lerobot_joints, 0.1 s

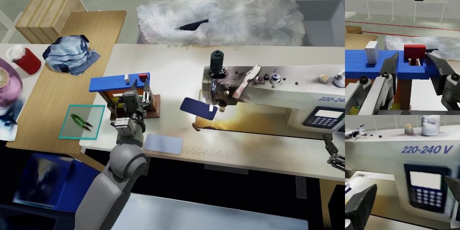R joints -98 65 72 134 39 -33 -24, 421 -338 220, 93 24 -27, 25 -97 -1, 88. L joints 53 -54 -12 -122 -42 28 -39, 597 250 232, 99 7 -14, 7 -100 0, 34. Camera 154 -2 870, 44 18 -88, 8 -98 -16
{"right_j1.pos": -97.9, "right_j2.pos": 64.7, "right_j3.pos": 72.4, "right_j4.pos": 133.7, "right_j5.pos": 38.8, "right_j6.pos": -33.1, "right_j7.pos": -24.0, "right_grip.pos": 100, "left_j1.pos": 53.1, "left_j2.pos": -54.4, "left_j3.pos": -11.7, "left_j4.pos": -122.4, "left_j5.pos": -42.4, "left_j6.pos": 27.8, "left_j7.pos": -39.2, "left_grip.pos": 39}

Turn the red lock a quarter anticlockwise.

{"right_j1.pos": -97.9, "right_j2.pos": 64.7, "right_j3.pos": 72.4, "right_j4.pos": 133.7, "right_j5.pos": 38.8, "right_j6.pos": -33.1, "right_j7.pos": -24.0, "right_grip.pos": 100, "left_j1.pos": 50.9, "left_j2.pos": -53.2, "left_j3.pos": -10.3, "left_j4.pos": -120.5, "left_j5.pos": -43.6, "left_j6.pos": 26.9, "left_j7.pos": -39.5, "left_grip.pos": 38}
